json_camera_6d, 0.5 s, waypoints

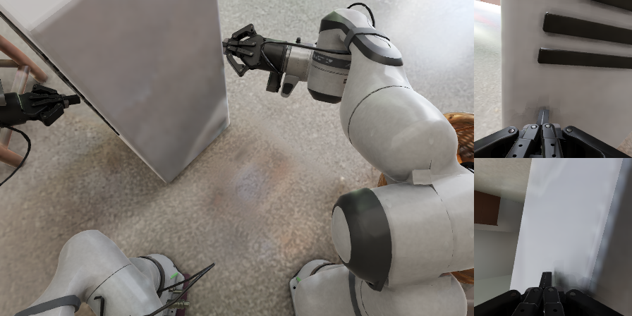R -48 -275 809, -97 -23 11, -23 97 -8, 0. L -407 -147 835, 85 -25 46, 48 74 -47, 0. Camera 1074, -2 -31 -95
{"right": {"position": [-0.048, -0.275, 0.809], "rotation": [0.087, 0.107, 0.990, -0.235, 0.968, -0.084], "gripper": 0.000}, "left": {"position": [-0.407, -0.147, 0.835], "rotation": [0.224, -0.623, -0.750, 0.478, 0.740, -0.473], "gripper": 0.000}}

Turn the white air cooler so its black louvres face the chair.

{"right": {"position": [-0.040, -0.185, 0.779], "rotation": [0.060, 0.102, 0.993, -0.140, 0.986, -0.093], "gripper": 0.000}, "left": {"position": [-0.403, -0.238, 0.865], "rotation": [0.202, -0.612, -0.765, 0.530, 0.725, -0.440], "gripper": 0.000}}
